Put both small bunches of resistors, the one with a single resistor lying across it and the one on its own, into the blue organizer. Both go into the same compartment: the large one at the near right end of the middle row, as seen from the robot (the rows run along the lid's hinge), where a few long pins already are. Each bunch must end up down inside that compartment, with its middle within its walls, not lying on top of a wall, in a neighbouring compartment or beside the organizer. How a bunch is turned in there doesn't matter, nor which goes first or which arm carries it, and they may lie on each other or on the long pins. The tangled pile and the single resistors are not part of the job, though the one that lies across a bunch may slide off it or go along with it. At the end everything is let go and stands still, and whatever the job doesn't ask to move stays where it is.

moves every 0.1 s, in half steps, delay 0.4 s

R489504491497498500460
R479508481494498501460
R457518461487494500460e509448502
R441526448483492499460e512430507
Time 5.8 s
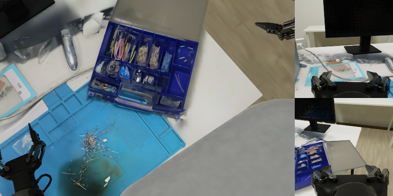C575 R566680350434559546557501582085e640643230 L414716289460527588591499542089e480694142

R426544429475490496469
R414550419472488496482
R403552413471486498495e515450545
R403552413471488498500e517444559
R405562407470486496500
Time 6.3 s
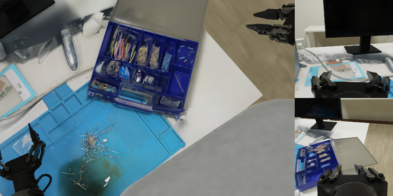C575 R554686339432565534554512583022e642635233 L414716289460527588591499542089e480694142

R405560407470486496500
R404556409472486496500e510464616
R405556404471486495500e503468635
R406558403473486489500
R405558404478484485500
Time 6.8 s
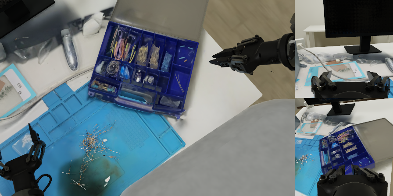C575 R534698322432572514548530582019e644628248 L414716289460527588591499542089e480694142

R405550404485478480500
R411544409490476477500e417524717
R412540412498470470500e370536731
R414542409503466467500
R411538409509460466500
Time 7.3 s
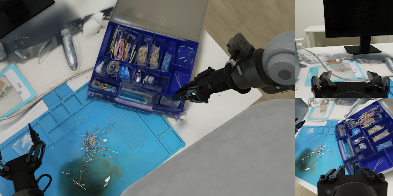C575 R512712303440580495547540578019e637627285 L414716289460527588591499542089e480694142

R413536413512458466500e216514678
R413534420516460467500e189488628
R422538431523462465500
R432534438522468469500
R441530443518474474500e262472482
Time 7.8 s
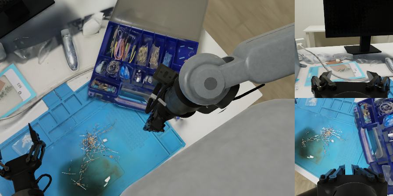C575 R493723285470594487538525589019e596635330 L414716289460527588591499542089e480694142

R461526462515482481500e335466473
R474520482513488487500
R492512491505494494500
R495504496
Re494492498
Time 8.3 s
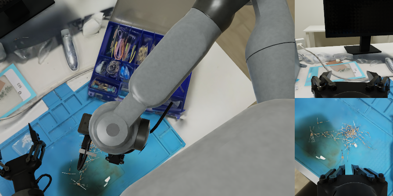C575 R479731272498600500521501598019e539632342 L414716289460527588591499542089e480694142

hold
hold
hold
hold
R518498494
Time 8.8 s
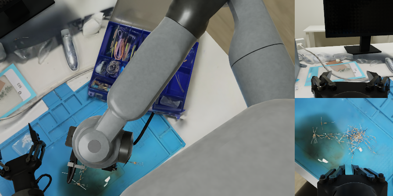C575 R478732271499600501519499598019e530630339 L414716289460527588591499542089e480694142

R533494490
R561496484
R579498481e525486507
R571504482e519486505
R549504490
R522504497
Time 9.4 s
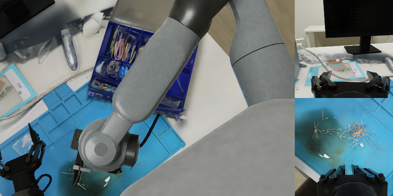C575 R483732269499600501519499598019e532629340 L414716289460527588591499542089e480694142

R510502500
hold
hold
hold
R497502500
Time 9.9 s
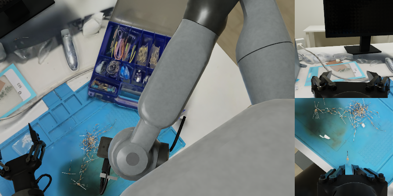C575 R494732266500600501519499598019e535628341 L414716289460527588591499542089e480694142

R494506501
R492506501
R493508499
R491508498
R491508498e485498496
R491508498
R492508501
R492508501
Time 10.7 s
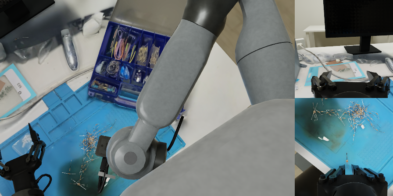C575 R492734266500600501519499598019e534628341 L414716289460527588591499542089e480694142

R496510499
R498510499
R500510500
R498510499
R498508499
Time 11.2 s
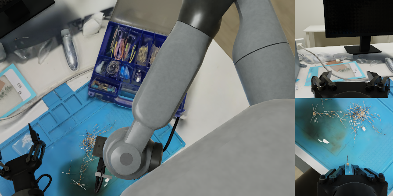C575 R491736267499600501519499598019e533629340 L414716289460527588591499542089e480694142

R500506497
R498506499
R500500500
hold
R500498500
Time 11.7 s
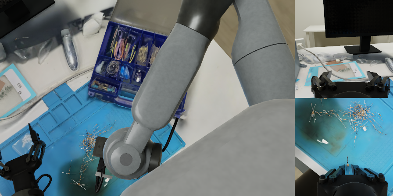C575 R491738267500600501519499598019e532630340 L414716289460527588591499542089e480694142

hold
R500500500
R500502500
R500504500500500500493
R500504500500500500493
R500506500500500500484
R502506501500500500487
R502504501500500500494
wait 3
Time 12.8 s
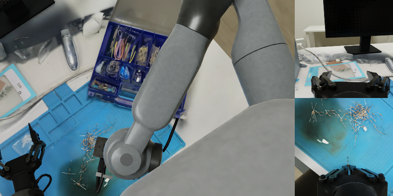C575 R491738266499600501519499598004e532630340 L414716289460527588591499542089e480694142

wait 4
R500490500
R502476501
R504448514500488500497
R506426525502476501497
R520422559502460504497
R534426586500448503497
R547446609500444503497e577224423
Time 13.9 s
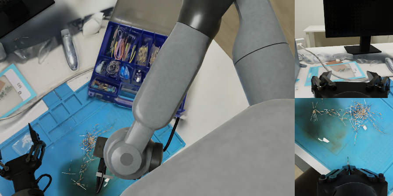C575 R493732267501600501512499599004e538621340 L414716289460527588591499542089e480694142

R552458631508436503497
R574470645510422500497e564276377
R595470660511412496497e593336392
R611478669509408492497e597380406
R623486677509404489497e595410419
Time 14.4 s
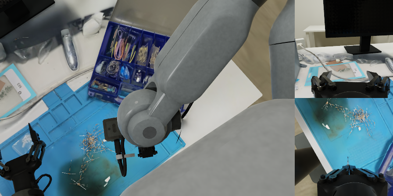C575 R498720280496600497474502597004e552595336 L414716289460527588591499542089e480694142

R625506673509412489497e578446447
R627522665508422486497e561476472
R604542623506448487497e530506504
R567556573505478491497
R525548520
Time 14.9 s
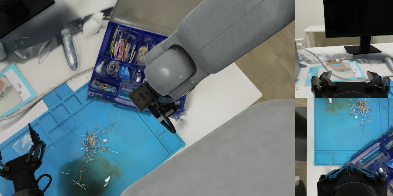C575 R509719305493600498427496568004e562571323 L414716289460527588591499542089e480694142

R505536497
R500518500
R499506502
R496500502
R496500502
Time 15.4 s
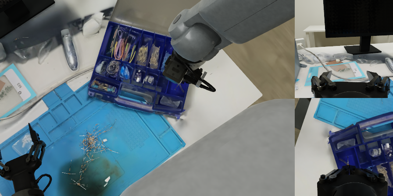C575 R522729321499600501413499550004e566573323 L414716289460527588591499542089e480694142

R496500502
hold
hold
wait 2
R500498500500500500517
R500498500500500500517
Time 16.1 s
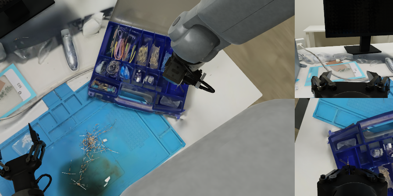C575 R522729321499600501413499550005e565573324 L414716289460527588591499542089e480694142

R500484500500500500513
R498472499
R485448483503506500500
R474430469507512501500
R442432438505514509500
R422444415500516516500
R412466399491512521500
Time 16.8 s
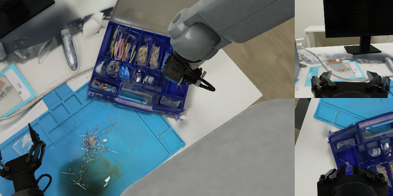C575 R521722320499600502415498553019e567571322 L414716289460527588591499542089e480694142

R408480397486510524500
R414494393480512522500e466520524
R415502389475512521500e449524526
R418514394475514521500
R418520391474514520500
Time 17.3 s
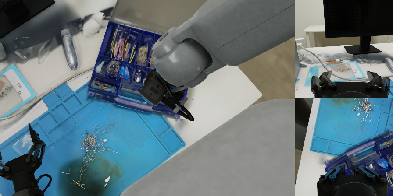C575 R503712301485599500424489564019e567569320 L414716289460527588591499542089e480694142

R422530389474516520500
R421536391474520523500
R431552391475526519500
R436564391474528513500
R454572407478528505500
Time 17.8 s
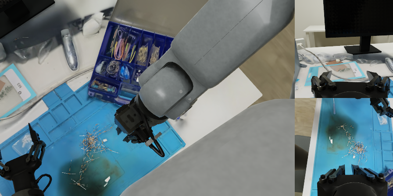C575 R479715277462591484438488577019e554583329 L414716289460527588591499542089e480694142

R468576428482528501500e424656516
R485560452488522498500e460626509
R496544466491516495500
R501520480495506496500
R500508490
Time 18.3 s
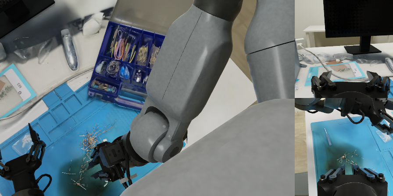C575 R462729258446582483462495592019e534609338 L414716289460527588591499542089e480694142

R501500496e503510502
R500500497e504508501
hold
hold
hold
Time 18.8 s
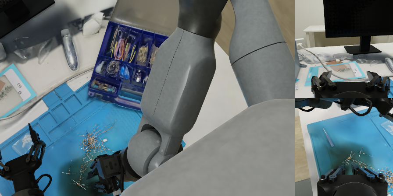C575 R461734253447583483468499595019e529624339 L414716289460527588591499542089e480694142

R497502498
R494504498
R492504497
R491506495e509528505
R491506495e512534504
R490504497
R491504498
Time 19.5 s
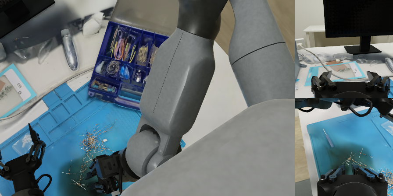C575 R460734253446583484469499595019e529626339 L414716289460527588591499542089e480694142

R491504498
R492504497e506524502
R491506495e509530502
R491506495
R491506498
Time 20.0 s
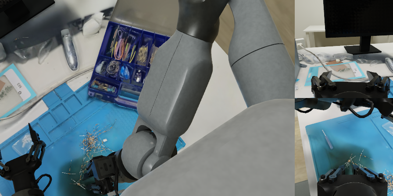C575 R458736253446583483469499595019e530630339 L414716289460527588591499542089e480694142

R496506499
R498508499e509522502
R500508497e512526502
R503510500
R502508501
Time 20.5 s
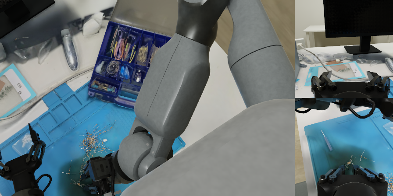C575 R456737252446583483469499595019e531634339 L414716289460527588591499542089e480694142

R500500500
hold
hold
hold
R500504500
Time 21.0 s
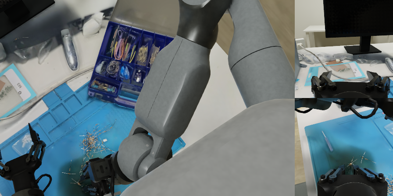C575 R456738252446582483468499595019e531637339 L414716289460527588591499542089e480694142

R500504500
R500506500499500502492
R500506500499500502492e512516502
R504508501500500500483
R506508499500500497487
R506506499500500497495
R506506499
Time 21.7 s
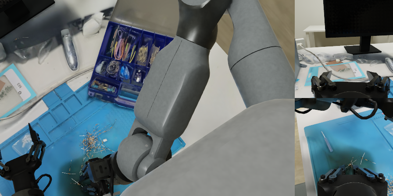C575 R455738252445582483468498595013e531637339 L414716289460527588591499542089e480694142

R506506499
R506506499
R506506499
R506506499
R506506499
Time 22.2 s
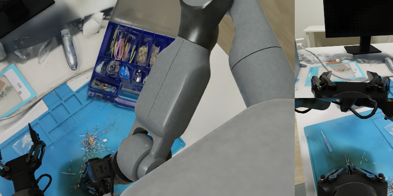C575 R455738252445582483468499595005e533637340 L414716289460527588591499542089e480694142

R506506499
R506492499
R507478501
R514448514500492500497
R518422529500486503497
R540420565503480502497
R562430590503474502497
R576450614504472501497
R578460621504472501497e670396472
R581472623506468499497e648416459
